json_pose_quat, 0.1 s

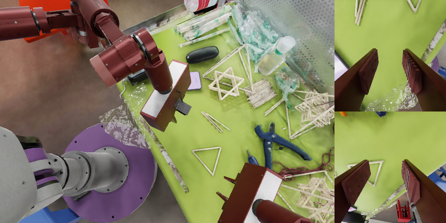R 419 -298 77, -6 19 -98, -88 -47 -4, 41. L 412 -45 95, 9 -25 -96, -87 -49 5, 31. Camera 315 -151 655, 14 22 -97, 85 -53 0
{"right": {"position": [0.419, -0.298, 0.077], "rotation": [0.068, -0.855, 0.508, 0.076], "gripper": 0.041}, "left": {"position": [0.412, -0.045, 0.095], "rotation": [0.088, 0.859, -0.495, 0.101], "gripper": 0.031}}

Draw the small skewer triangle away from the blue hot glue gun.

{"right": {"position": [0.423, -0.284, 0.071], "rotation": [0.076, -0.819, 0.562, 0.083], "gripper": 0.039}, "left": {"position": [0.415, -0.110, 0.086], "rotation": [0.102, 0.819, -0.553, 0.115], "gripper": 0.030}}
